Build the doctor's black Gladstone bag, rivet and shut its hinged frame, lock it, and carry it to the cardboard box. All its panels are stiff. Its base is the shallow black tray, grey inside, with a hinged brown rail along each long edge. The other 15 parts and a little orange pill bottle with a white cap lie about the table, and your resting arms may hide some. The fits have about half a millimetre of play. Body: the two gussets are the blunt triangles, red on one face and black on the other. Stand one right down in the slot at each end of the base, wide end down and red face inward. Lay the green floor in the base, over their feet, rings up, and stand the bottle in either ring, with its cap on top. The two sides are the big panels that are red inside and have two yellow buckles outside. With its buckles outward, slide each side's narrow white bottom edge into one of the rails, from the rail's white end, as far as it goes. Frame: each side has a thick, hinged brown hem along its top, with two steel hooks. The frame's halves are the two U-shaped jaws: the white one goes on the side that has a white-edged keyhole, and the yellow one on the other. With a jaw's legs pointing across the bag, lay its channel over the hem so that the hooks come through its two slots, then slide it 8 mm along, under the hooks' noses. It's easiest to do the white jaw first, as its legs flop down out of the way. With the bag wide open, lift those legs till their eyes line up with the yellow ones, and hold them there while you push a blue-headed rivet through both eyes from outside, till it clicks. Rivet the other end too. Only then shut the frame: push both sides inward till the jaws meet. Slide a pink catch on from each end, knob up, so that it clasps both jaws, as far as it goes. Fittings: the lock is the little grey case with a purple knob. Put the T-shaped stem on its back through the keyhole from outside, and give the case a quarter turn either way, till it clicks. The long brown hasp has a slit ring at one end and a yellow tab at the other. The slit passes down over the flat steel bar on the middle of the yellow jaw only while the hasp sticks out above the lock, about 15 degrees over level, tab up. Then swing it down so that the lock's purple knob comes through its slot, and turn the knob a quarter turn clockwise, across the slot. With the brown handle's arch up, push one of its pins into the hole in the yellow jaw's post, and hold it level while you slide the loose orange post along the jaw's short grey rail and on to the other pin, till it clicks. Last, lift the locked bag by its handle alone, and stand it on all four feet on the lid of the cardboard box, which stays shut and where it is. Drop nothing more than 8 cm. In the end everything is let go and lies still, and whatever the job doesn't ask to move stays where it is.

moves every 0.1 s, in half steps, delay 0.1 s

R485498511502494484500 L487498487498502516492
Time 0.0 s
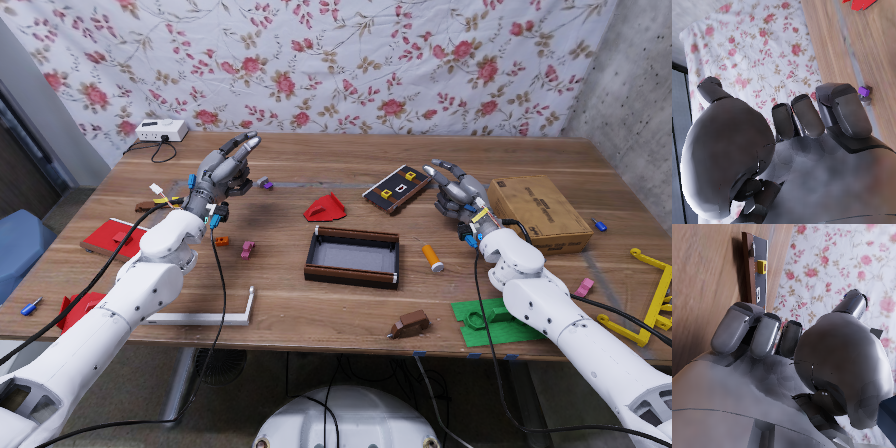C547 R553624407415486550461452421094e590597266 L459605405589476538476545586095e415594264

R470496522503488470500 L474494471496506532492
R464488530507486463494 L460492462496506542491
R465484533507484463494 L456496459496506542495
R466486531507484463494 L459504455494508542494
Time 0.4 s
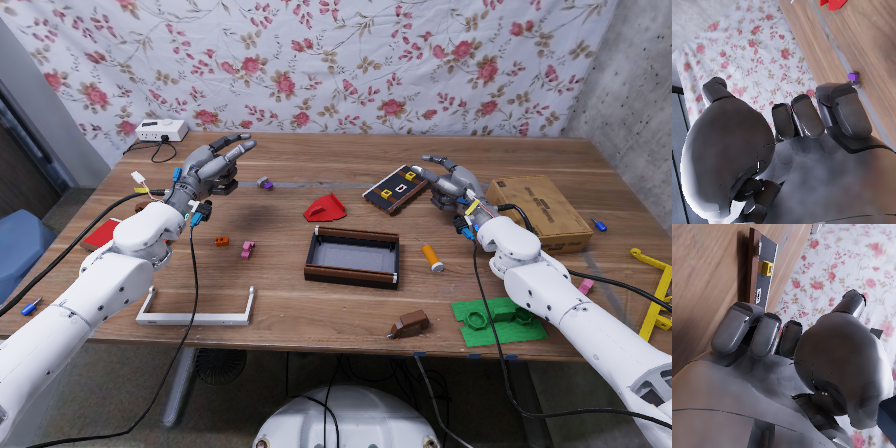C547 R547624411410503543459462417090e591595271 L455604400594496535470542586083e406589260

R468484529507484463500 L459510455494508542500
R466484529507486463500 L459510457494506544500
R466484531505486462500 L459512457494506544500
R464482530507484463495 L461512458494508542495
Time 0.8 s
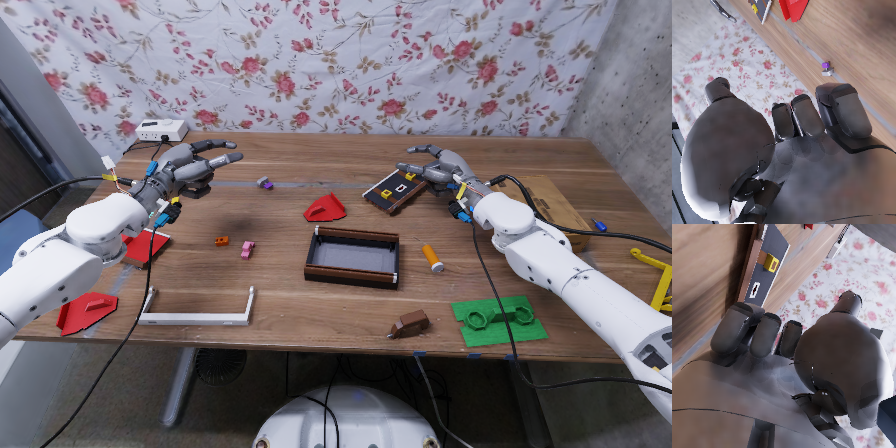C547 R540624415410526534460475412085e593590278 L448605393592524530463536586078e394578254

R464480530507484463495 L463514458494508542495
R464484528507484463495 L465516459494508542500
R465484527507484463500 L465514459494508542500
R461484524507484463500 L464516461494508542500
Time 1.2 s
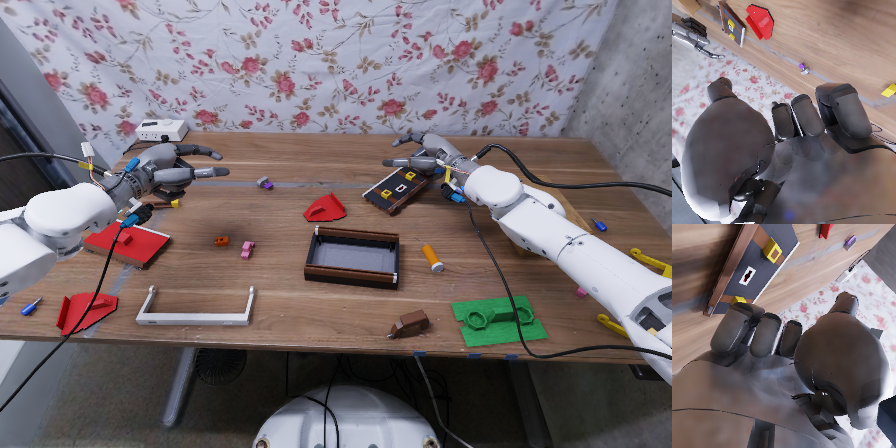C547 R532623420417551524466490406077e593583287 L440607384582552524458527587073e384564250

R464488522507484463500 L466516461494508544500e480450479
R461490517507484463494 L468518461494508544494e487460478
R459490515507484463494 L472514460495506540494
R456492510507484463495 L473516459495508540500
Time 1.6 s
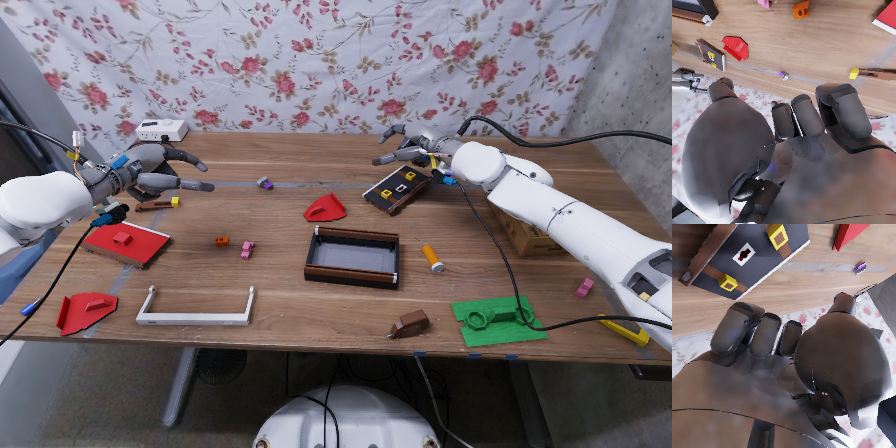C547 R527623423430568519474500403072e592578293 L434610379567572519455518588068e381555247

R453492507507484463500 L473518459492508541500e493472480
R453496505505484462500 L471522458492508541500e497492479
R452498501505484464500 L474516461493508537500
R451498499506484465494 L474516461493508537500
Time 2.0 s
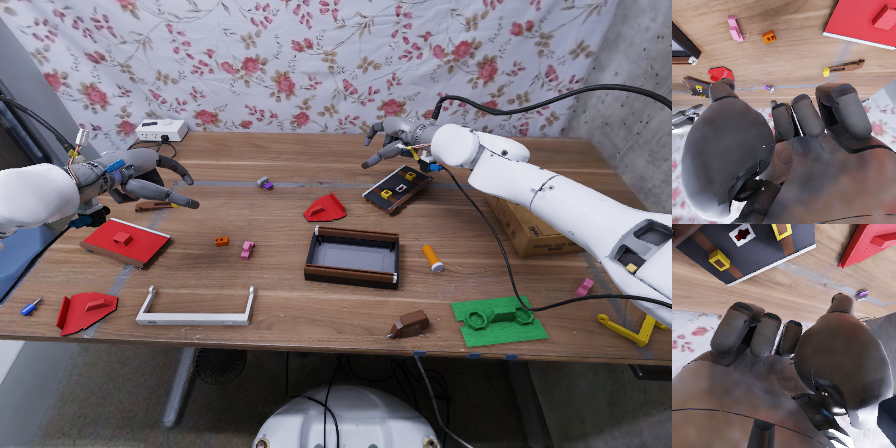C547 R519625424449585515485509401068e589573299 L427612372544589513456508589067e379549244

R452502495507482463494 L475518459493508539500e500496484
R451506490507482463495 L475520457493508539494e500506482
R451506488507484463500 L476518461494506535494
R452508484505484464500 L474518463495506538500
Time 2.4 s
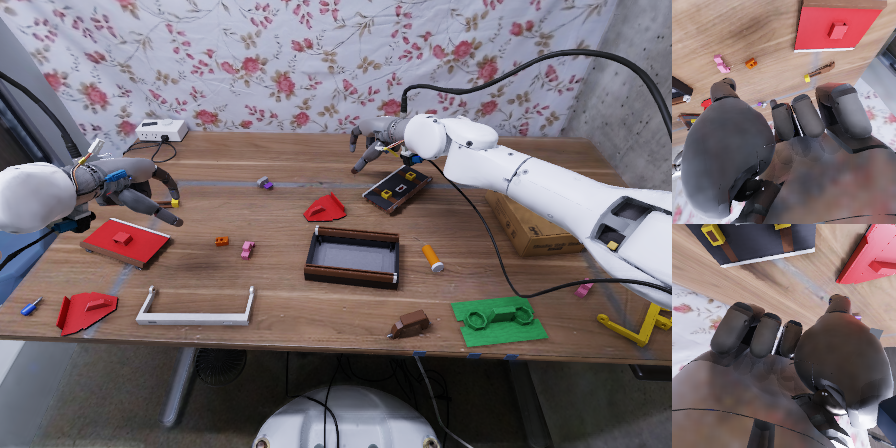C547 R511628422474596514501515401059e584569305 L420616364515599508459499591061e379547241

R449510482505482464500 L473520459493508539500
R451512480507482463494 L476524455493508539500e500502490
R452516478507484463494 L474526455493508539500e500510490
R453518472505484462495 L476528455492506535493
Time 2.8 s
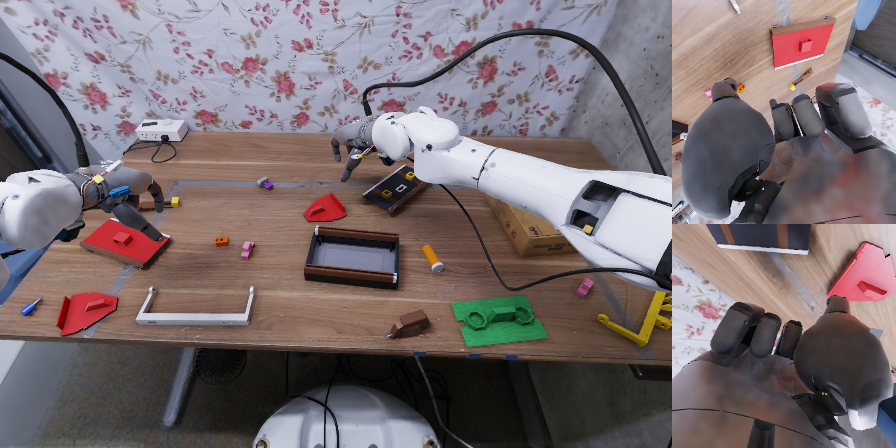C547 R503632418499599516516516403052e577566309 L414619357486599504465491593061e379544241

R451518472505482464500 L471522458493506537493
R453518472506482465500 L472528454493508539493
R455520473507484463500 L472534452491508539500e501498506
R454522470505484462494 L472540452491508539493e502504511
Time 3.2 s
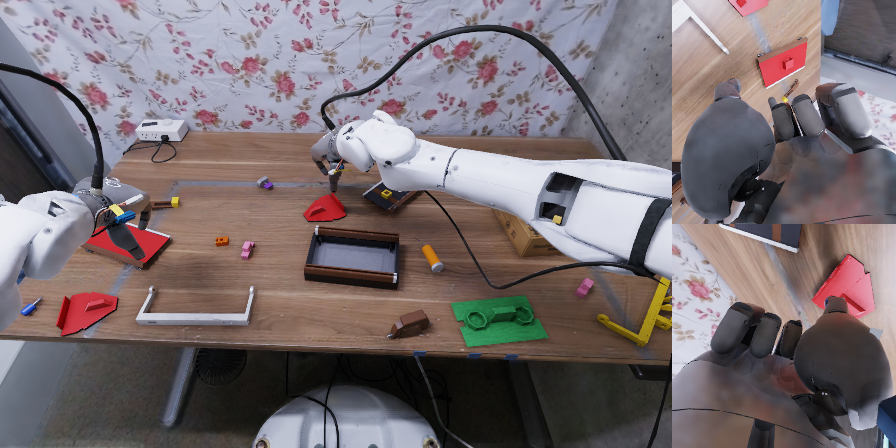C547 R495637412522595520530513406050e568563312 L406622349459591502472485595050e379543242

R452520470505484462494 L471540456491508537495
R455518473506484465495 L475532465494508535491
R459516476505486470500 L478530470495506530493e502536499
R468514480504490476500 L484522480496504524500e506548485
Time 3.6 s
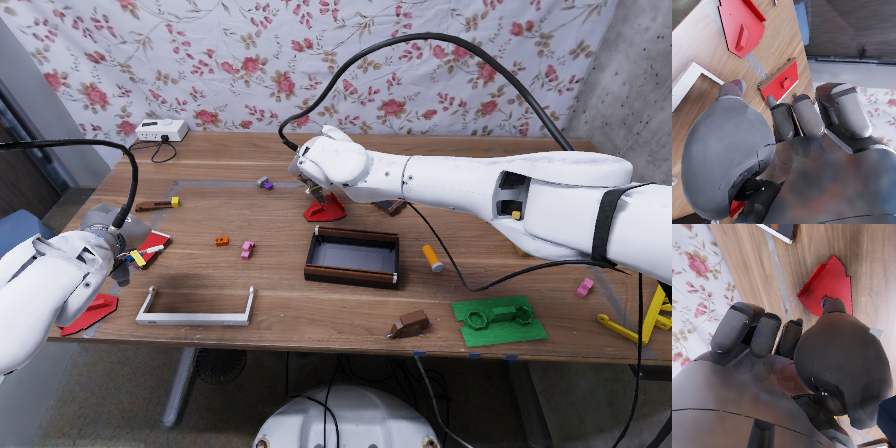C547 R488641407540588525541508409041e558562313 L401629342440580501480485597038e379545243

R480506489501494486500 L490512491499500512500
R483504492500494490500 L497506497
R487504493503494488500
R486506490503494488500 Le507532469
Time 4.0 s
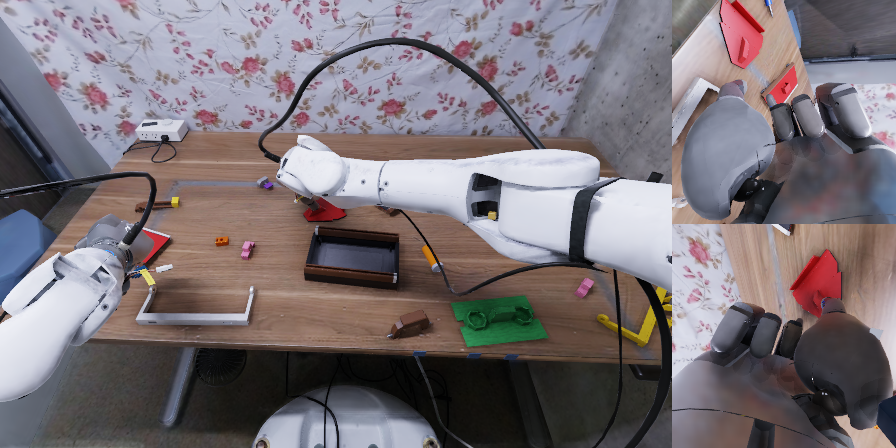C547 R485643405548583528545504411040e551561312 L400631340434575500483484597036e379551241

R482506489500494490500 Le511542462
R485506492500496490500 L495502497
R487504493502496490500 L497504497
R486504490502496490500 Le512536468
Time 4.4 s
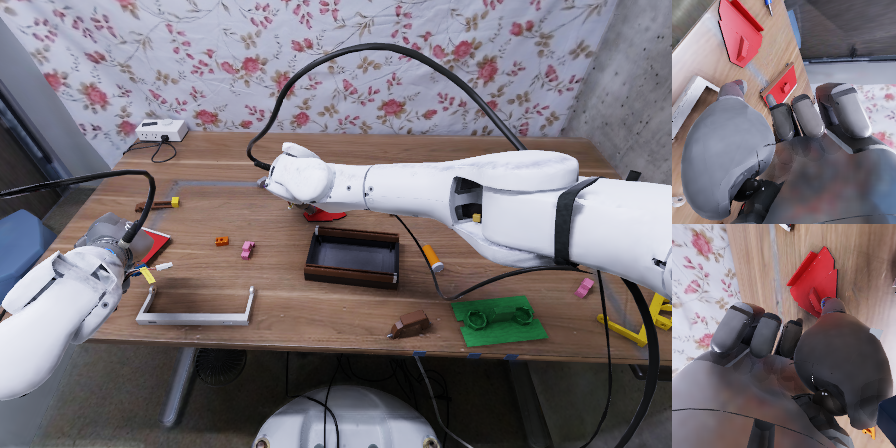C547 R482645403554579531548501412040e545561311 L400631340434575500482484597036e381555237

R489504493502496492500 Le516544461
R493502496 L494498499
R498500500 L497502497
hold
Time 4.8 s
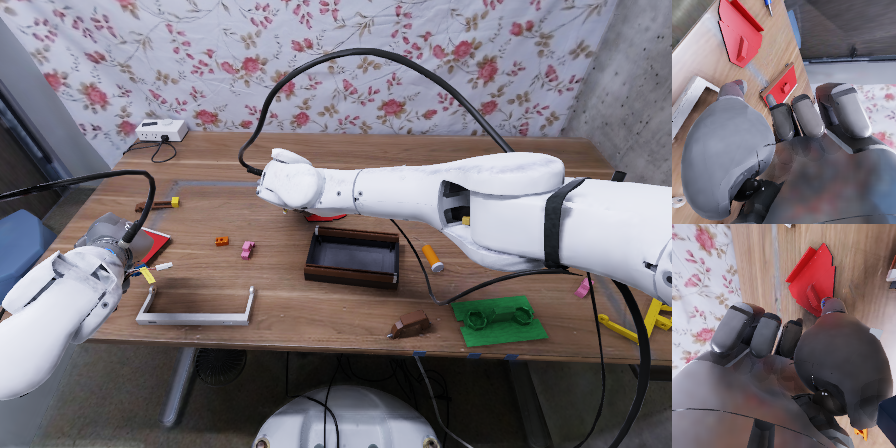C547 R481645402556577532550500413040e543561310 L400631340434575500482484597036e382559234

hold
hold
hold
hold
